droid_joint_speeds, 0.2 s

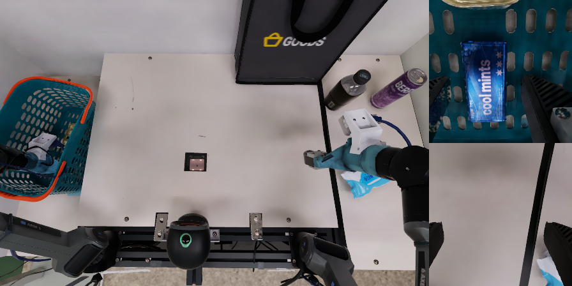R joints -20 65 -50 12 62 -32, 244 -323 288, 35 7 -94, 18 -98 -1, 96. L joints 47 124 -62 -10 31 72, 244 536 27, 8 -3 -100, -24 -97 1, 65. Camera 107 -24 835, 28 0 -96, 1 -100 0

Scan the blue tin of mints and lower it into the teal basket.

[0.00, 0.00, 0.00, 0.00, 0.00, 0.00, 0.00, 0.00, -0.27, -0.03, 0.07, 0.29, -0.08, 0.09]
